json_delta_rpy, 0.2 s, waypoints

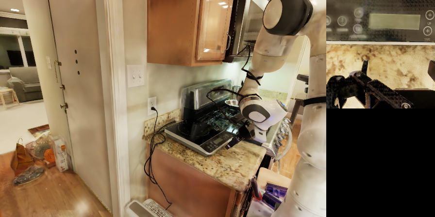R 295 -338 50, 52 -9 -85, -17 -99 0, 87. Camera 134 526 533, 56 -76 -33, -80 -60 3

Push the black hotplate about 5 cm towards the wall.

{"arm": {"position": {"x": 18.3, "y": -13.1, "z": -35.5}, "rotation": {"roll": 0.5, "pitch": 2.0, "yaw": 0.4}, "grip": 1.00}}
